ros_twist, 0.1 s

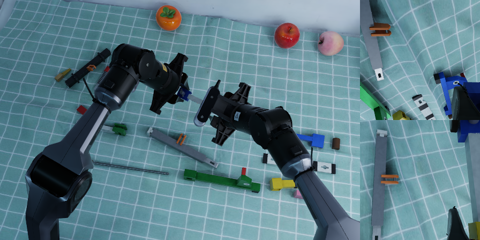R 400 -22 214, 47 41 -78, 88 -31 36, 33. L 436 68 207, 22 -39 -90, 88 -32 35, 24. Camera -5 3 1022, 41 6 -91, 15 -99 0

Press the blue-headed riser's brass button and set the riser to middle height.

right_twist: {linear: {x: 0.004, y: -0.004, z: 0.010}, angular: {x: 0.00, y: 0.00, z: 0.00}}
right_gripper: {position: 0.034}
left_twist: {linear: {x: -0.002, y: -0.004, z: 0.001}, angular: {x: 0.00, y: 0.00, z: 0.00}}
left_gripper: {position: 0.000}
